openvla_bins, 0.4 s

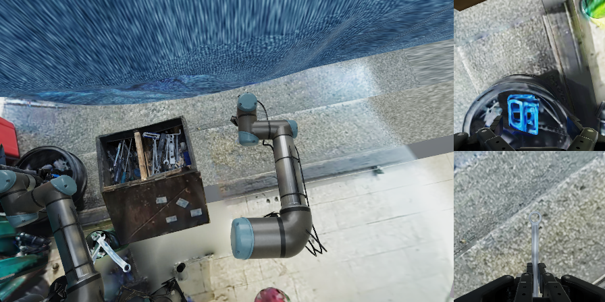R 79 -112 1203, 1 24 97, 91 39 -11, 10. L -795 161 1076, -20 21 96, -12 96 -24, 87. Camera 1347, -1 -24 -97

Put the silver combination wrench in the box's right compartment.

102 131 101 128 126 118 0 128 128 128 128 128 128 255
